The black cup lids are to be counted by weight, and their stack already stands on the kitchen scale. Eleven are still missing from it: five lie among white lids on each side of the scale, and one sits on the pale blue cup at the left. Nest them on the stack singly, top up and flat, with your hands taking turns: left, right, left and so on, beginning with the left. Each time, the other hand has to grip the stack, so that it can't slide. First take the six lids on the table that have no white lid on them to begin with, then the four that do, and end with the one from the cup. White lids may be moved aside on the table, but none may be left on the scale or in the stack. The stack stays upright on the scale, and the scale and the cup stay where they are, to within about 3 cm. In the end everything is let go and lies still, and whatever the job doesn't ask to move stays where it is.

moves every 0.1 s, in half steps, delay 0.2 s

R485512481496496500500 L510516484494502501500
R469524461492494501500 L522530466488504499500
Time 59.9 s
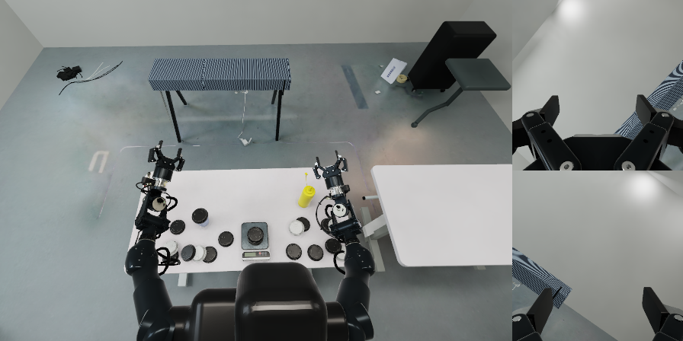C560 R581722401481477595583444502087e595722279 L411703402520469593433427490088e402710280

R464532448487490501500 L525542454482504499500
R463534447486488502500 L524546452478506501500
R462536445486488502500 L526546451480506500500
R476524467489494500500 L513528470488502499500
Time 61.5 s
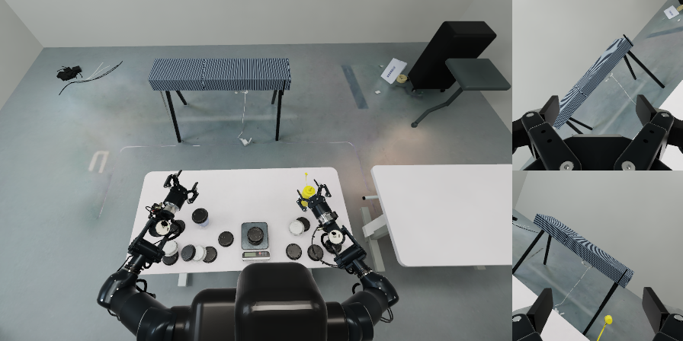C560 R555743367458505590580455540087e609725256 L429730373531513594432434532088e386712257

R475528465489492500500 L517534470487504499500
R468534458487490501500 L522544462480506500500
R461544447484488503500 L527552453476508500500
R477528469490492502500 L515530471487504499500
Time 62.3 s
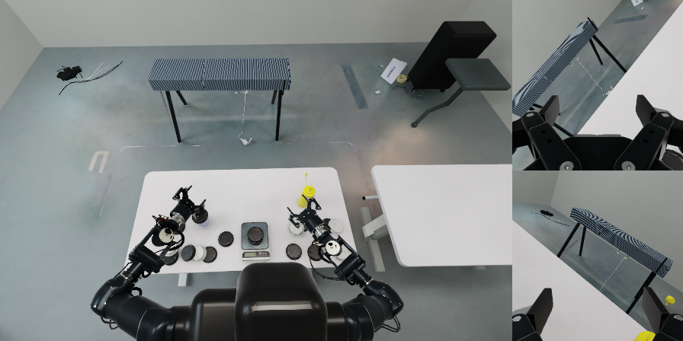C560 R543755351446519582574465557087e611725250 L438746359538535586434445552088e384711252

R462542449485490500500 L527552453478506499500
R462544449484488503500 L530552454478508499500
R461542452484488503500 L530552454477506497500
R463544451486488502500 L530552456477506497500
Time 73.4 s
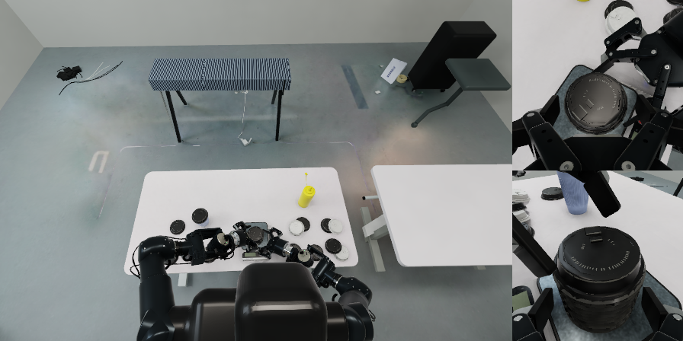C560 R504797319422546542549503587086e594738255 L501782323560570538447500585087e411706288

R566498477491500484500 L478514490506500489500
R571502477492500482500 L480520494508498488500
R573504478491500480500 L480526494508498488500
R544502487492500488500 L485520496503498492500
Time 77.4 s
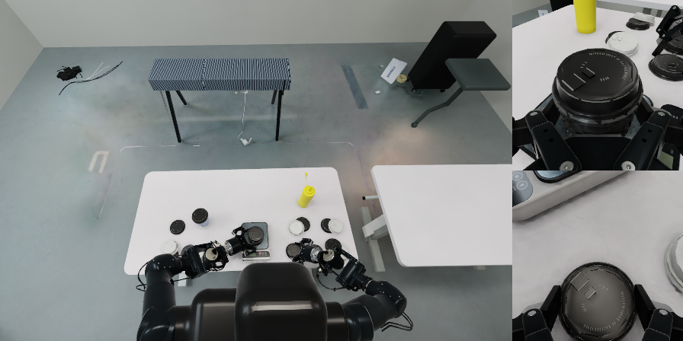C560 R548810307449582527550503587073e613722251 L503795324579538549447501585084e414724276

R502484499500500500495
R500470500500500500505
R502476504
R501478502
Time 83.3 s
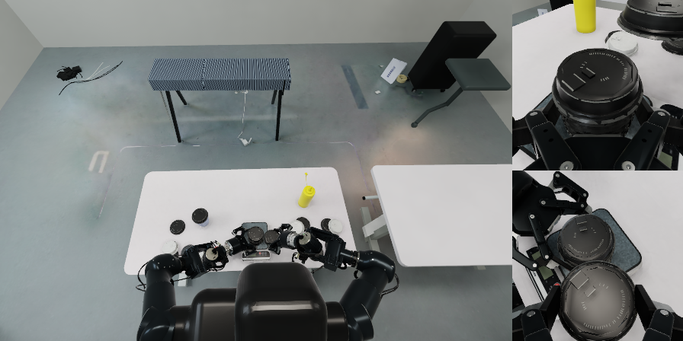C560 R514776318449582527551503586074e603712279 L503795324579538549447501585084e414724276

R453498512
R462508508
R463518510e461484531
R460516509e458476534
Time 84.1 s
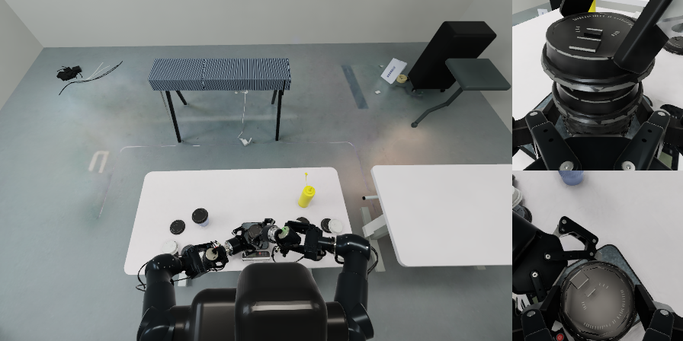C560 R499779323449582528551502586074e588709291 L503795324579538549447501585084e414724276

R497520497e486472517
R499514503
R498514501
R497514499
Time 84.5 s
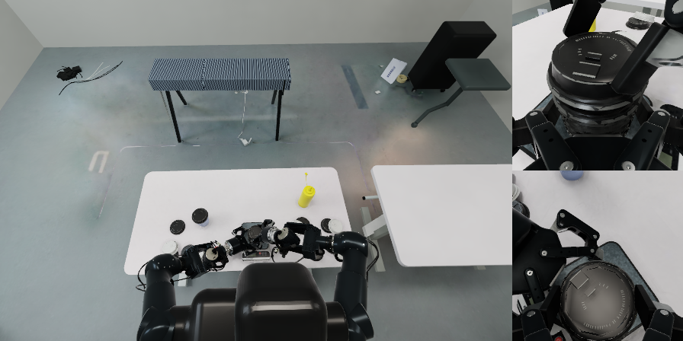C560 R499783323449582527551503586074e587707293 L503795324579538549447501585084e414724276

R498514496e489488509
R498508496500498500514e491484509
R498502501502498499513
R498500501500500500510
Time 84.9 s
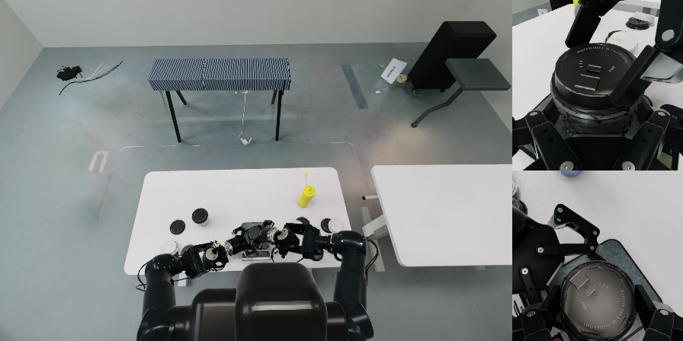C560 R499785323449582527550503586077e585706294 L503795324579538549447501585084e414724276

hold
hold
hold
hold
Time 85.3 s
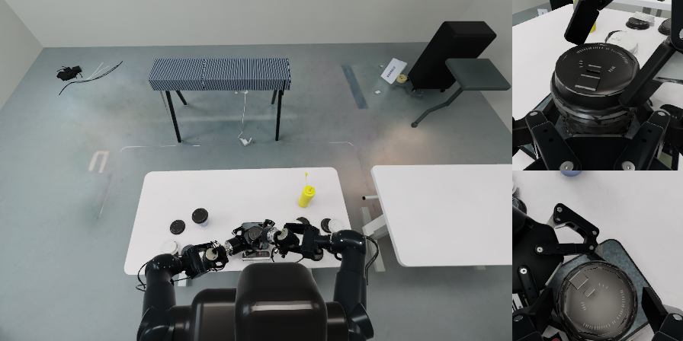C560 R499785323449582527550503586086e586705294 L503795324579538549447501585084e413723276

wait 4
R508498494502500504500 L500500500500500500514
R519496489502500505500 L500500500500500500505
R528498485507500510500 L477494488500498500500
R528496485508500514500 L456486476498496501500
R528504483506500513500 L437488471495492504500
R523506488505500511500 L430488477495488504500
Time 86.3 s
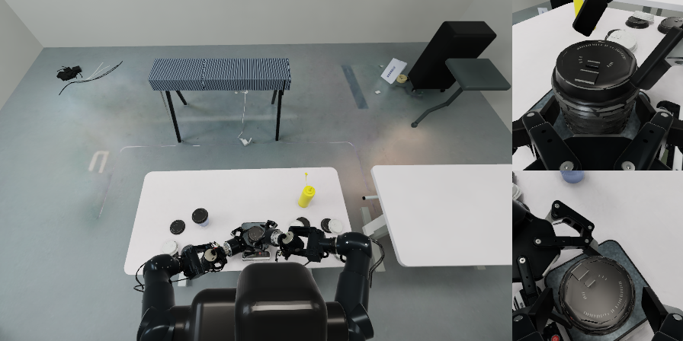C560 R502784321443576531550502587086e591706291 L499794321578539549446502584087e409722275

R520506486504500509500 L429490479494488505500
R515510489504500509500 L428496482494488505500
R511516491502500510500 L424498488494486505500
R512518492501502508500 L425500490494486505500
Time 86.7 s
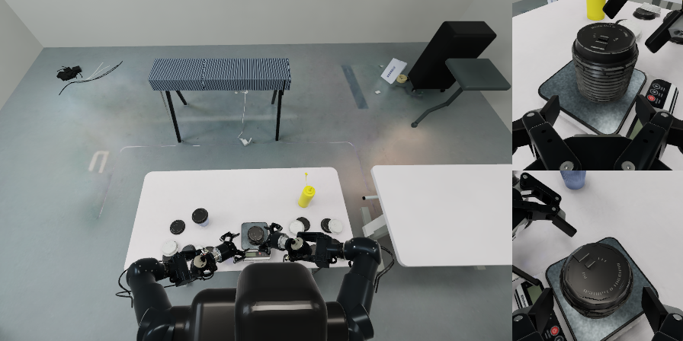C560 R505785319437570534549502587086e597707287 L485793317572545553440503580087e399717271

R510512498 L452498495495492504500
R505514498502500505500 L450500501495492504500
R504514500506500508500 L438498504495488504500
R506522495503500507500 L424500506494486507500
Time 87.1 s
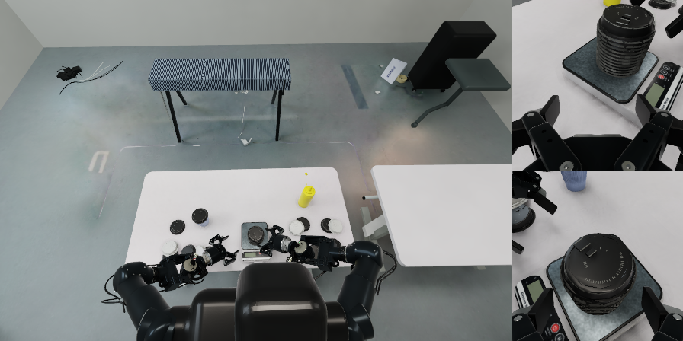C560 R506787319434566536550503587086e598709285 L474793315567550556434505575087e392712268

R505514496 L451498504497492503500
R501514497502500505500 L451498509497492503500e480486480
R497514499504500509500 L441500511495488504500e479484479
R500520496504500509500 L425502514494486507500
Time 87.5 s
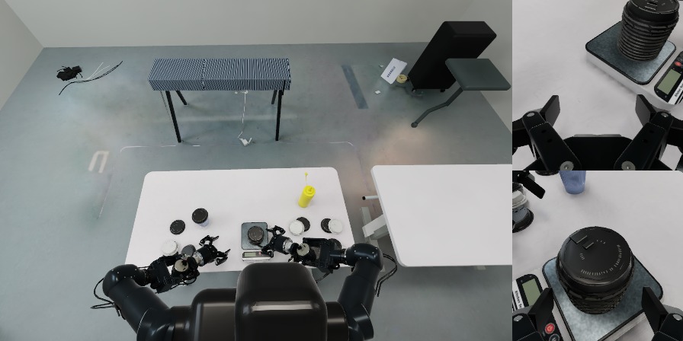C560 R507790319431561538550502587086e599712283 L462794316561554558429505570087e388708265

R500514496502500505500 L451498509497492503500
R500514496502500505500 L452496515497492503500
R495514498503498507500 L438498519495488504500
R497518497503498507500 L424498526494486507500
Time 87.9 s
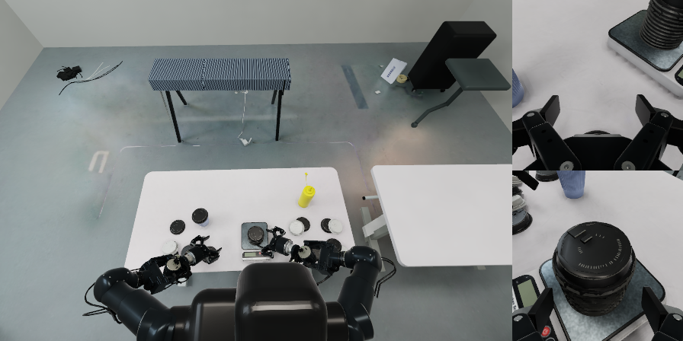C560 R507792319428557540550502587086e598715282 L452794317555558560424505565087e385705262

R497512497502500505500 L451498518498492505500
R497510497502500505500 L453496521500492504500
R492508501503500507500 L442498522495488504500
R490512502504500509500 L425498527494486507500
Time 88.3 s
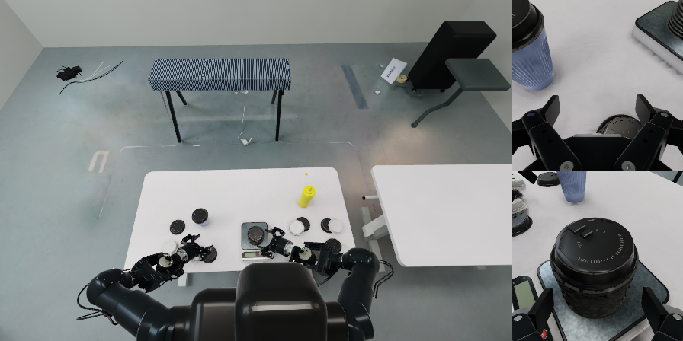C560 R506795319425552541550502587086e597719280 L439795320548563561419506558087e382701260

R491508500502498505500 L453496521500492504500
R491506500502498505500 L452496524500492504500
R487500506503500507500 L442498526495490504500
R486502504503500507500 L425496534495486509500
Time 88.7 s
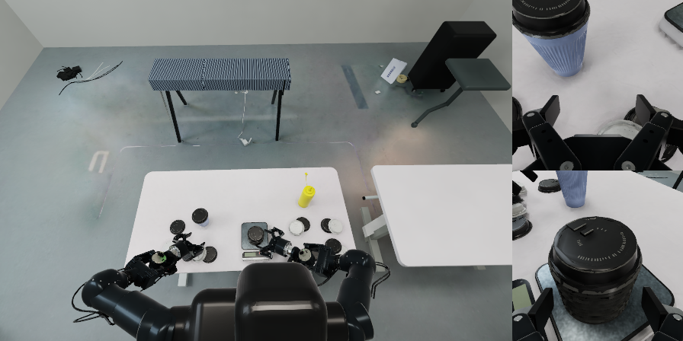C560 R505796320423547542549502587086e595721280 L428796323542567561415505552087e381698260

R490502502 L454494525500492504500
R492504501 L458496528499492503500
R488500503 L446498535495488504500
R486500504502500504500 L435496545497488508500
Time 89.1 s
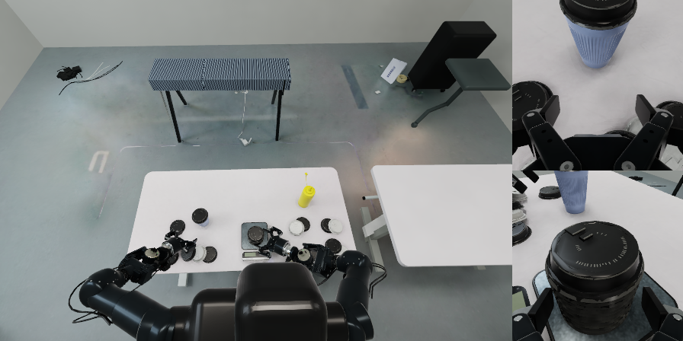C560 R503797321422545543549502587086e593723279 L417796327535571561411504546087e381697260

R491500504 L464496532500494504500
R492502501 L466502533497492503500
R492500501 L462506537495490502500
R490500502 L458504543498490505500
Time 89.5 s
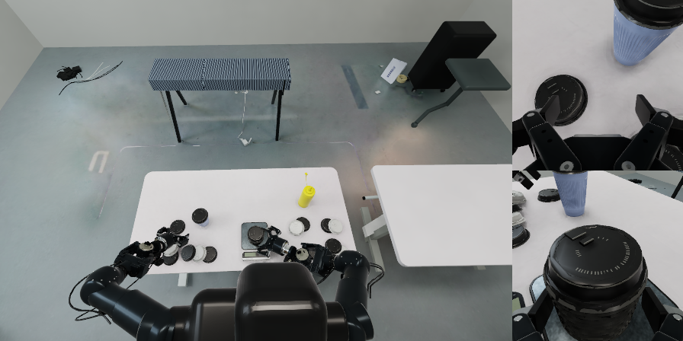C560 R501797322421543544549502587086e591724280 L406797333527575560408502539087e381697262

R493502503 L470504535500494504500
R495500502 L488500521
R497500499500500500495 L495506518500498500500
R499500498498500501495 L497514517
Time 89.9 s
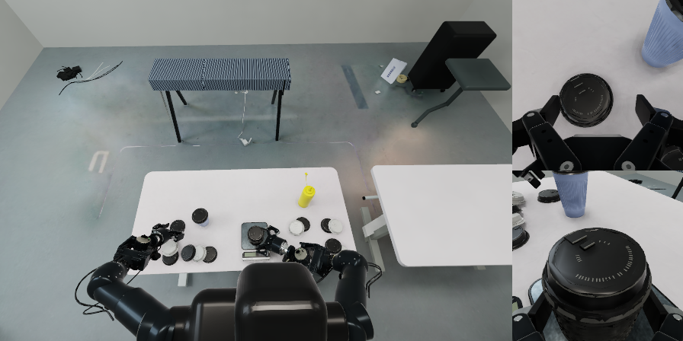C560 R499797323421543544549502587086e590725280 L398798338522577560406500534087e383699264

R499500498498500501490 L497514519500498500500
R499502498500498500490 L500512515
R500502500500500500495 L501512513500498500500
R500502500500500500495 L499512513
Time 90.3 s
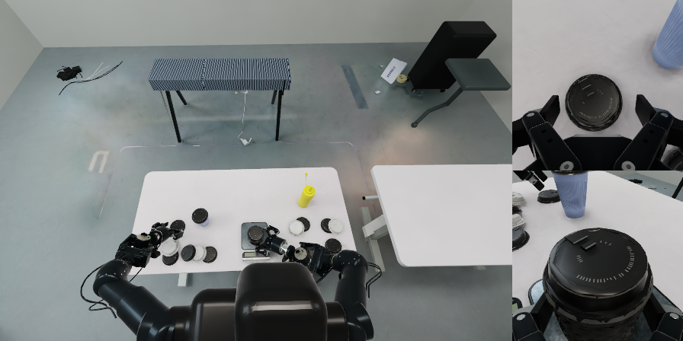C560 R499797323421543543549503587083e590725280 L396801341520578559405500532087e386701267

R501502497500500500495 L501510513500498500500
R501502497499500498505 L501510513
L504506509
L505502506
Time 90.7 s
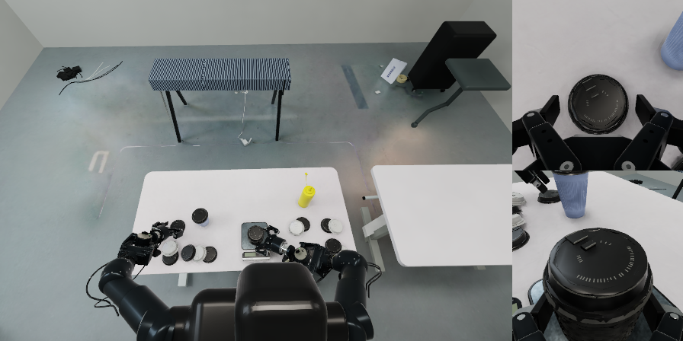C560 R499797323421543543549503587083e590725280 L395803342519579559405500531087e387703268

L504498505
L504498505
L504498505
L504498505
L504498505
L502500504
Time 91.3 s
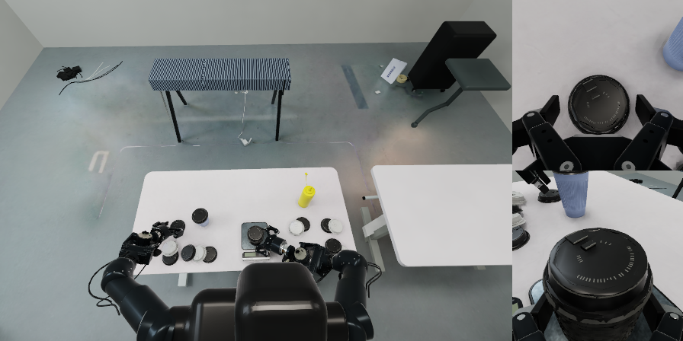C560 R499797323421543543549503587083e590725280 L395804342519579559405500531087e388704268

hold
hold
hold
hold
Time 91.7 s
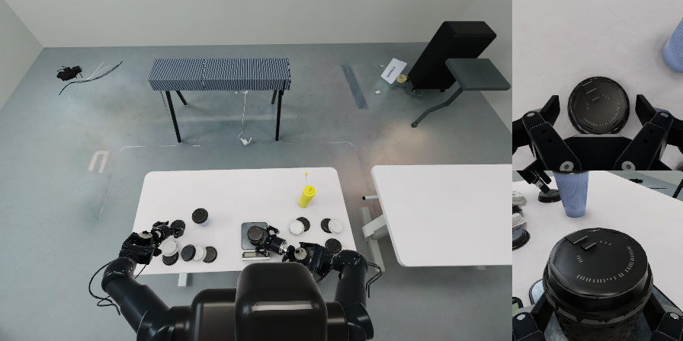C560 R499797323421543543549503587083e590725280 L395804343519578559405500531087e389705269

L502512504
L502524505
L504530505
L503526503
L503514501500498500495
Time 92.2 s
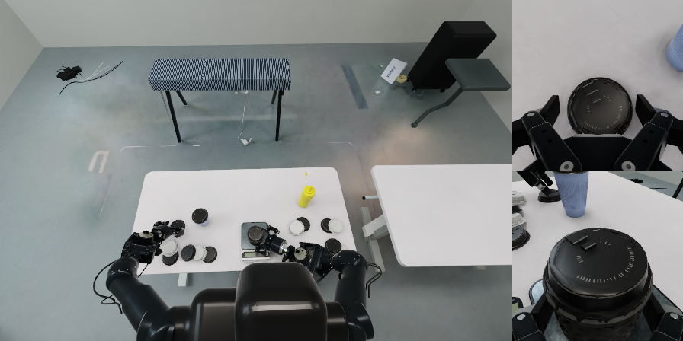C560 R499797323421543543549503587083e590725280 L396807344519578559405500531087e391708270

L502506499500498500495
L502502499500500500490
L499502498500500500490
L499502498500500500490
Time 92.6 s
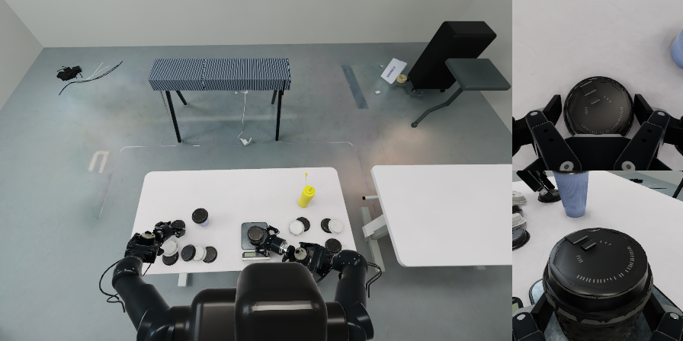C560 R499797323421543543549503587083e590725280 L396809344519578560405500530081e392710270

L499502498500500500490
L499502498500500500495
L499502498498500501495
L499486498498500501495
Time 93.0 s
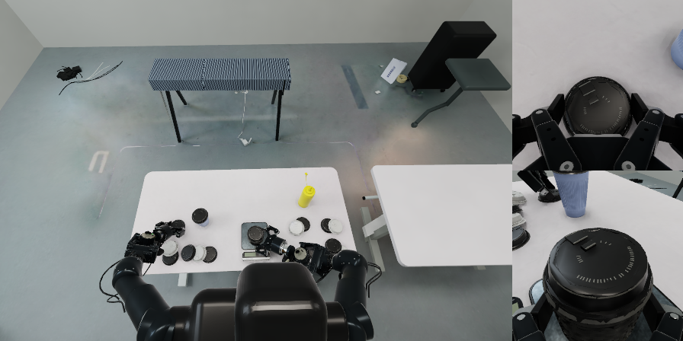C560 R499797323421543543549503587083e590725280 L396809344519578560405500530077e392709270

L499468498500500500505
L496442502
L493428503
L493448508
